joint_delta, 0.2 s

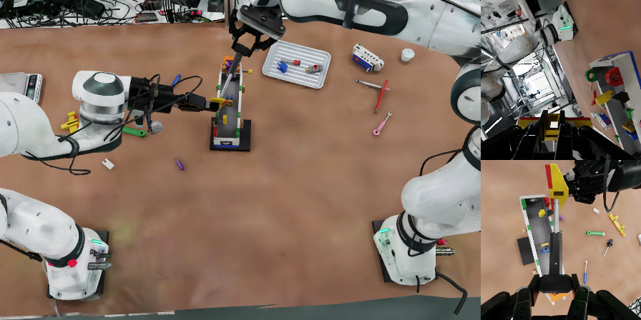R joints -13 20 63 -91 2 115 -117, 455 -19 425, -10 40 -91, 30 88 36, 48. L joints -24 -20 -16 -150 -105 124 -119, 299 66 370, -5 -96 -28, 39 24 -89, 20. Camera -271 20 1221, 43 -2 -90, -4 -100 0

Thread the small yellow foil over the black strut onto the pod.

R500500500500500500500461 L502527500520499496507481
